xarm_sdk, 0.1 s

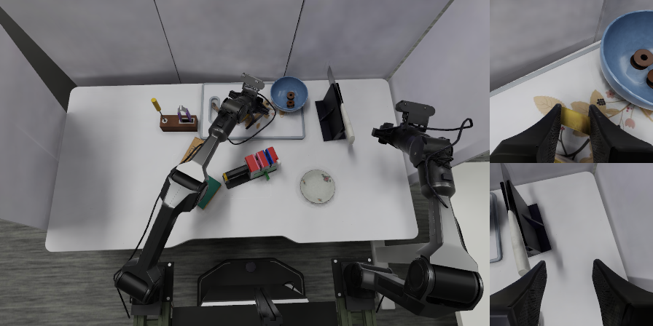R 380 -385 236, 56 -12 -82, -21 -98 0, 45. L 587 -24 60, 58 -34 -74, -50 -86 0, 26. Camera 59 30 998, 30 -1 -95, -2 -100 0
right.set_servo_cartesian([379.5, -385.1, 236.4, -179.8, -35.1, -12.2])
right.set_gripper_position(386)
left.set_servo_cartesian([586.8, -24.0, 59.6, -179.8, -42.0, -30.3])
left.set_gripper_position(219)

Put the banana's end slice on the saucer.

right.set_gripper_position(389)
left.set_servo_cartesian([579.7, -20.9, 100.8, -179.8, -42.4, -30.4])
left.set_gripper_position(211)
